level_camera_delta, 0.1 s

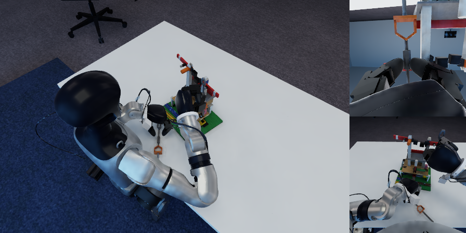R 95 562 500, 78 17 60, -61 -3 79, 10, tips -12 75 127, -11 92 124, -49 43 59. L -66 751 458, 2 96 -29, 100 -2 2, 24, tips 7 65 126, 8 97 132, 46 40 57. Camera 794, 0 81 58, 100 0 0

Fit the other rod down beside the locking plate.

R500501508500502500490t500500500 L497503497498500501506t500501500i500499500
